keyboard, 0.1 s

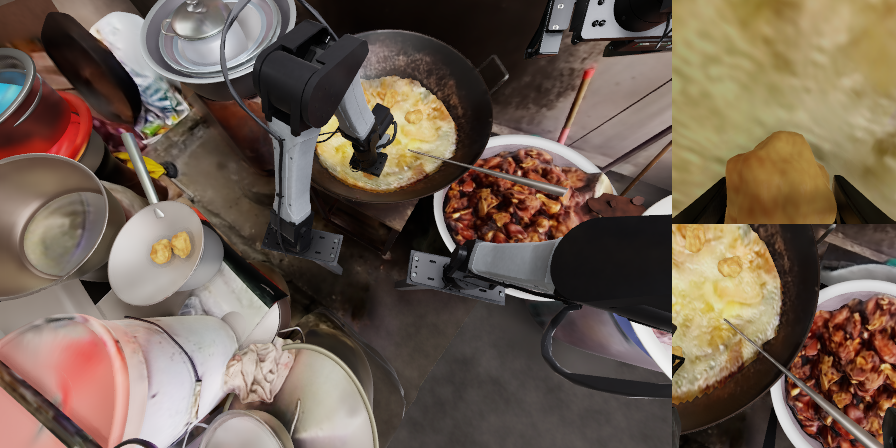R 300 256 326, 6 87 50, 99 0 -13, 98. L 38 657 392, 15 98 16, 89 -6 -45, 49. Camera 798, -12 95 30, 99 12 0

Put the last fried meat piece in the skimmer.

L> x3
